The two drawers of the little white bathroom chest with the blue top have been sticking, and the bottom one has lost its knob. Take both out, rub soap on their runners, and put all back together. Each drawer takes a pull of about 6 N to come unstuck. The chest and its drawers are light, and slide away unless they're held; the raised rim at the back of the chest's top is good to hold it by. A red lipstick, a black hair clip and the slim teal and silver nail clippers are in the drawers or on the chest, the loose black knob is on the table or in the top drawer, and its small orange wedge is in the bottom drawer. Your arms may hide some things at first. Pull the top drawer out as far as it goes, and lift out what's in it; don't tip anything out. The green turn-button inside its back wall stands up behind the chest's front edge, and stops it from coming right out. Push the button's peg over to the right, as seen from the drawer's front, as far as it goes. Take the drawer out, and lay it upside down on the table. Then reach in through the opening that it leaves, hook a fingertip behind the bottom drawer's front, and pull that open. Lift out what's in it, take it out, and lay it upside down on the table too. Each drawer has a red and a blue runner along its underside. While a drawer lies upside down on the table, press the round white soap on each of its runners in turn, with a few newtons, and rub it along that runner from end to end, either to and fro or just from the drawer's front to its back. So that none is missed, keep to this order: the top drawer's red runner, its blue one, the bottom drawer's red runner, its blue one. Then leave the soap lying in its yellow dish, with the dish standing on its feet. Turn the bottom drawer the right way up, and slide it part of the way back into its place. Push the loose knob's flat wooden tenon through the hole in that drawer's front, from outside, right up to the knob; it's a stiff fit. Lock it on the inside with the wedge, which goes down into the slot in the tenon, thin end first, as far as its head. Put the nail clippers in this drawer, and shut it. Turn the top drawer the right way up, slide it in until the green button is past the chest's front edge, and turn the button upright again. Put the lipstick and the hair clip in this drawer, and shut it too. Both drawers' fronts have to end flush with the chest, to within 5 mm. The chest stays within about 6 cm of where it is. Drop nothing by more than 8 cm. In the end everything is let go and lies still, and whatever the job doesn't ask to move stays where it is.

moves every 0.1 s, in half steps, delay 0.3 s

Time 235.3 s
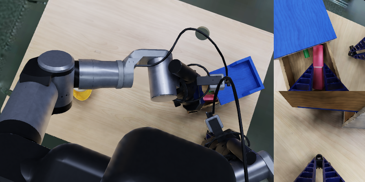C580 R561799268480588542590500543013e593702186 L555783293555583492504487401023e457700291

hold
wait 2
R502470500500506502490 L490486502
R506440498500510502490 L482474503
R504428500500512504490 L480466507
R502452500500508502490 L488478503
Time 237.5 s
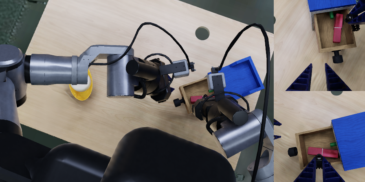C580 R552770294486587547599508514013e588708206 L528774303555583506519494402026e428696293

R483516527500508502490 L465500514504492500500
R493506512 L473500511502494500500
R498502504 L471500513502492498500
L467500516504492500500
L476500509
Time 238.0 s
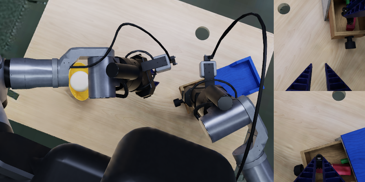C580 R547774301488588547599510506013e582711212 L517774308555583513527497404026e419695290

L482498509502496500500
L484500507
L484500505502496498500
L484498507
L486500505500496500500
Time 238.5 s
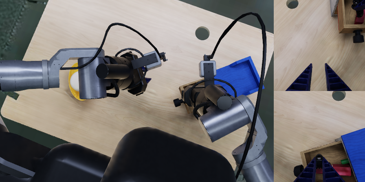C580 R547774301488588547599510506013e582712213 L511775311554583517532499405026e415693288

L488498505
L492498502
L496498502
hold
hold
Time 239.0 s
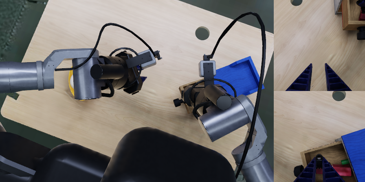C580 R547774302488588547599510506013e582712213 L508775312554582519534500406026e412693287

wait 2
R500512502
R498524502
R500532498
R500536496
R502540496
R502540496
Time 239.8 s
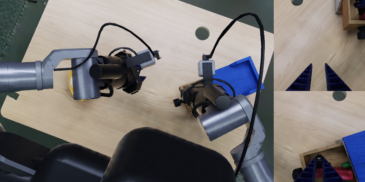C580 R547778303488587547599510506013e581712213 L508775312554582519534499406026e412693287

R502524496500500498514
R500508494500500498508
R498502496
hold
hold
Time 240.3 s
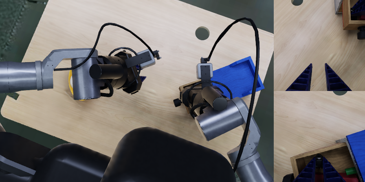C580 R548785302489587548599509506022e580713212 L508775312554582519534499406026e412693287

hold
R500486490 L519510479502500496493
R503472484 L538518456502498494493
R507466482 L547522438500500494494
R505478488 L526514463
R505478488 L526516463500500496490
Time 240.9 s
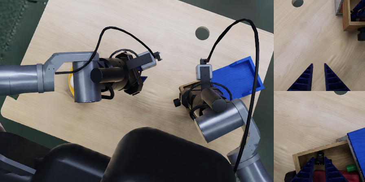C580 R547782301489587547599509506021e580713211 L512776308555580521535500406020e413696284

R507470482 L536520454502498494491
R507464482 L543526438500500494500
R504478490 L524518465
R530480501502496500500 L524516467500500498495
R558476507502492498500 L532520459502498496495
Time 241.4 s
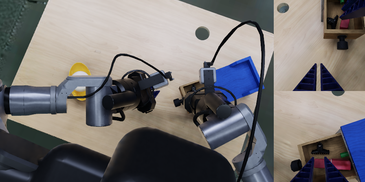C580 R548775297489587547599509506021e584711208 L522780297560577523535501406008e418706276

R571468513506492496500 L541524442500500494500
R545476512504496498500 L526518461
R548476510504496498500 L509510482
R558472511504492498500 L500504498
R573468516506492496500
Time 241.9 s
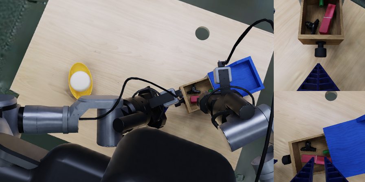C580 R559770298487586549599508512021e592706206 L529784287563574524535500406000e423712268

R550478510504494498500
R552478510504496498505
R560472511504494498505
R573468514504494496500
R548478510504496498500
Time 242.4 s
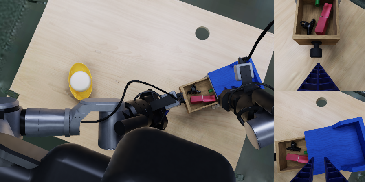C580 R573763300484585551598507520024e600698204 L529784287562574524536500407000e424713267

R551482512504494496500e512486499
R559480513504490498500
R571478515506494496500
R551482512504496496500
R525508511502496498500
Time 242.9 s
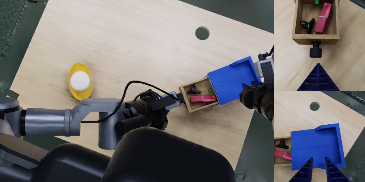C580 R586758302481583552596504528025e604693203 L529785287562575524535500407000e424713267

R511526515504494498500
R504532510
R504524508502496500500
R502518508
R502516504
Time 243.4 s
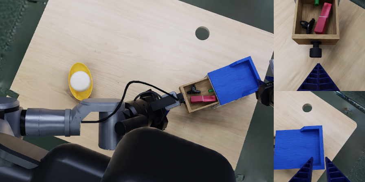C580 R593761305481582554595501532025e605692204 L529785287562575524535500406000e424713267

R502514506502498500500
R504512506
R502512504500498500500
R500512506500496500500
R500506504
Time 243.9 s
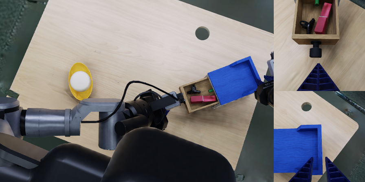C580 R594765306480581555594500534025e604694206 L529785287562575524535500406000e424713267

hold
hold
hold
R497512512 L504502508
R493524520502502500500 L509506514
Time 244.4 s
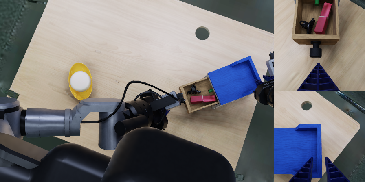C580 R594767307479581554593500536025e603695208 L529785287562575524536500407000e424713267

R491528520 L507502512
R493528516 L504498506
R498516510500500500475
R500506502500500500475
R502500502500500500488
R500500502500500500492
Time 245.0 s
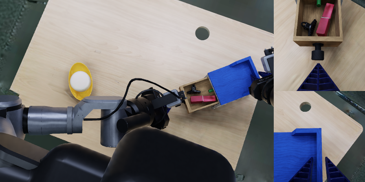C580 R592772311479581555594500535011e601697210 L530785289562575524535500406000e425713268

R500500502500500500492
R500500502500500500492
L514498501
L526496501
L540492506
L553486513
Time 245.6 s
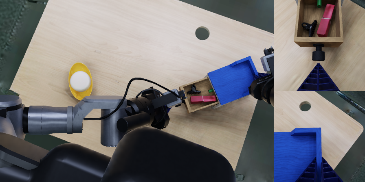C580 R592772311479581555594500535009e601697211 L532786289562575524536500407000e428713269

R496500498 L559486519
R496500498 L549496520
R496500498 L551498522
R496500498 L553498521
R496500498 L539500516
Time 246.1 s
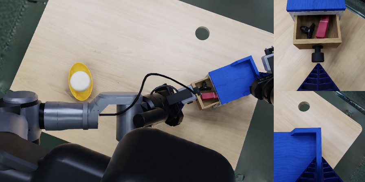C580 R593772312480581555594500535009e601697211 L543784292562575524535500406000e437714271

R496500500 L527500511
L521502511
L524500509
L514498505
L506498500
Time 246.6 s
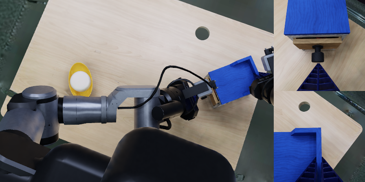C580 R593772311480581555594500535009e601697211 L552784296562575524535500406000e446714274

R498500500500500500518 L488478495
R498500498500500500518 L474460491
R505464484500500500513 L467454486e455490516
R518432469 L469452482e457488516
R519434477 L483470487
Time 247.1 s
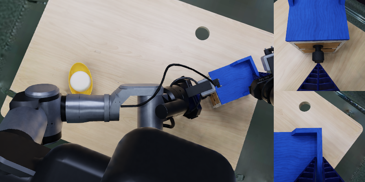C580 R591771311479581555594501535025e602696209 L550779296562575524536501407000e445713275

R513460487 L498490494
R511474488 L496502498
R514478493 L496502498
R512482495 L496502498
R512484495
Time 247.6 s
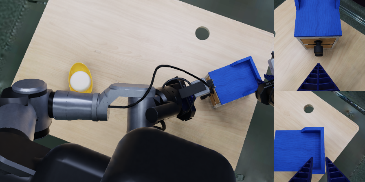C580 R593760306478581555593501536025e605692205 L548773294563574524535500406000e441712277

R512486495
R512486495
R510484494
R510488496
R510494500
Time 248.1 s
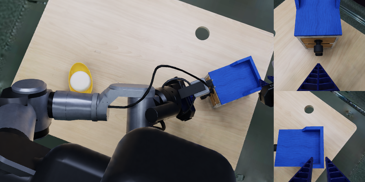C580 R594756304478581555593501536025e607690203 L547773294562574524535500406000e440712277

R510498500
R510498500
R510498500
R510498500
R510498500
R506500502
R504500502
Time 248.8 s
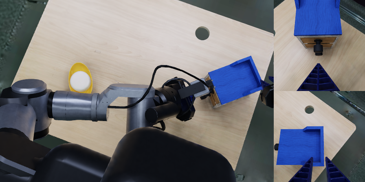C580 R594755304479581555593501535025e607689202 L547774294562575524535500406000e440712277

hold
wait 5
L486476495500500498530
L472452491500500498530
L471440489500500498540
L473438485498500498533
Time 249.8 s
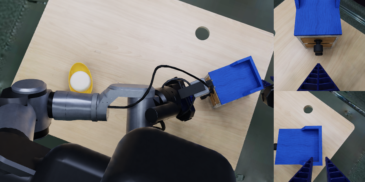C580 R595755304479581555594500535025e607689202 L546772293562575524535500406011e439711277

L484464491498500498520
L498486498500500498506
hold
hold
hold
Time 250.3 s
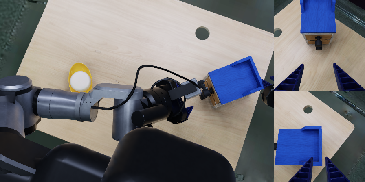C580 R595755304479581555594500535025e607689202 L540762291563574524536500407059e433710279

hold
hold
hold
hold
hold
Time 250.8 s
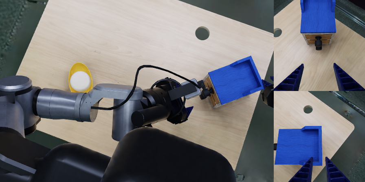C580 R595755304479581555594500535025e607689202 L540762291563574524536500407059e433710279

hold
hold
hold
hold
hold
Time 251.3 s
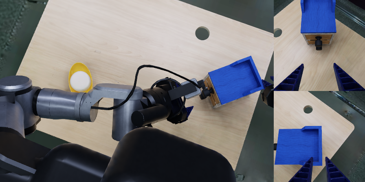C580 R595755304479581555594500535025e607689202 L540761291563574524536500407059e433710279

hold
hold
hold
hold
hold
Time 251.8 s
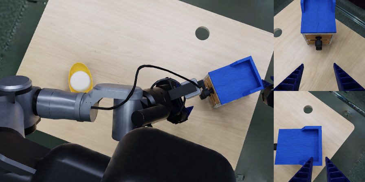C580 R595755304479581555594500535025e607689202 L540761291563574524536500407059e433710279

done
